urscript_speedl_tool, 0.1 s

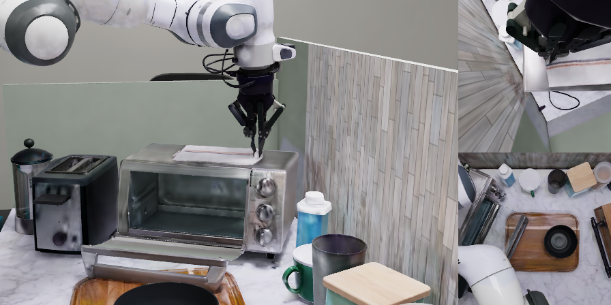R 68 327 1352, 5 98 18, -95 -1 31, 9. Camera 551, 0 24 97, 100 -1 0

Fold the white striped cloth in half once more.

speedl(in_tool([0.000, 0.000, 0.000, 0.00, 0.00, 0.00]), a=5)
rq_move(255)
